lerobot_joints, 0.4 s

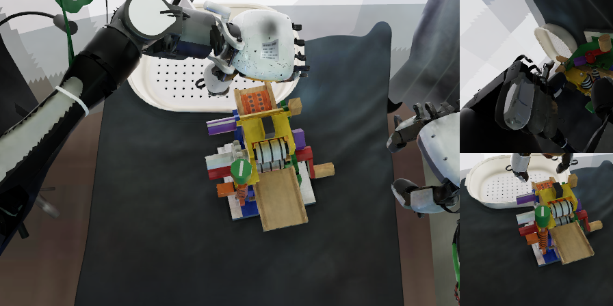R joints -37 -26 36 21 34 -70, 407 -176 181, 14 57 -81, -92 -23 -32, 34, tips 14 104 81, 16 44 86, 20 76 14, 36 76 4, 53 77 -6. L joints 4 -91 107 122 -53 -27, 550 31 134, -35 -12 -93, 30 -96 1, 70, tips 41 -118 64, 38 -23 68, 22 -65 6, 36 -66 -10, 51 -64 -22. Camera 148 15 843, 36 5 -93, 8 -100 -2
{"right_j1.pos": -37.0, "right_j2.pos": -25.8, "right_j3.pos": 36.4, "right_j4.pos": 21.1, "right_j5.pos": 34.4, "right_j6.pos": -69.5, "right_grip.pos": 37, "right_thumb_x.pos": 13.7, "right_thumb_y.pos": 104.1, "right_thumb_z.pos": 81.0, "right_index_x.pos": 16.2, "right_index_y.pos": 43.8, "right_index_z.pos": 85.8, "right_middle_x.pos": 20.0, "right_middle_y.pos": 76.1, "right_middle_z.pos": 13.7, "right_ring_x.pos": 35.9, "right_ring_y.pos": 76.3, "right_ring_z.pos": 4.1, "right_little_x.pos": 52.8, "right_little_y.pos": 76.7, "right_little_z.pos": -5.8, "left_j1.pos": 4.3, "left_j2.pos": -91.0, "left_j3.pos": 107.2, "left_j4.pos": 122.4, "left_j5.pos": -52.8, "left_j6.pos": -27.1, "left_grip.pos": 74, "left_thumb_x.pos": 41.0, "left_thumb_y.pos": -118.3, "left_thumb_z.pos": 63.6, "left_index_x.pos": 38.3, "left_index_y.pos": -23.4, "left_index_z.pos": 68.4, "left_middle_x.pos": 22.1, "left_middle_y.pos": -65.3, "left_middle_z.pos": 5.9, "left_ring_x.pos": 36.0, "left_ring_y.pos": -66.0, "left_ring_z.pos": -10.0, "left_little_x.pos": 51.0, "left_little_y.pos": -64.3, "left_little_z.pos": -22.3}

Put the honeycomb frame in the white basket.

{"right_j1.pos": -37.4, "right_j2.pos": -23.8, "right_j3.pos": 35.2, "right_j4.pos": 20.5, "right_j5.pos": 35.7, "right_j6.pos": -69.7, "right_grip.pos": 43, "right_thumb_x.pos": 13.8, "right_thumb_y.pos": 103.8, "right_thumb_z.pos": 80.9, "right_index_x.pos": 16.3, "right_index_y.pos": 44.6, "right_index_z.pos": 85.5, "right_middle_x.pos": 20.0, "right_middle_y.pos": 76.1, "right_middle_z.pos": 13.7, "right_ring_x.pos": 35.9, "right_ring_y.pos": 76.3, "right_ring_z.pos": 4.1, "right_little_x.pos": 52.8, "right_little_y.pos": 76.7, "right_little_z.pos": -5.9, "left_j1.pos": 4.3, "left_j2.pos": -91.1, "left_j3.pos": 107.4, "left_j4.pos": 122.3, "left_j5.pos": -53.0, "left_j6.pos": -27.1, "left_grip.pos": 81, "left_thumb_x.pos": 41.1, "left_thumb_y.pos": -117.8, "left_thumb_z.pos": 63.6, "left_index_x.pos": 38.4, "left_index_y.pos": -23.8, "left_index_z.pos": 68.3, "left_middle_x.pos": 22.1, "left_middle_y.pos": -65.3, "left_middle_z.pos": 5.9, "left_ring_x.pos": 36.0, "left_ring_y.pos": -66.0, "left_ring_z.pos": -10.0, "left_little_x.pos": 51.0, "left_little_y.pos": -64.3, "left_little_z.pos": -22.3}
